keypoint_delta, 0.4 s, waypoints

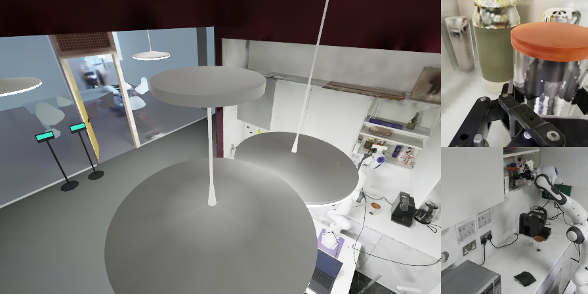R 1771 1296 2009, 47 21 86, 88 -1 -48, 73. Camera 2045, 0 53 85, 100 0 0

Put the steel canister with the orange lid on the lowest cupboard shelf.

R511511515536495482466496519
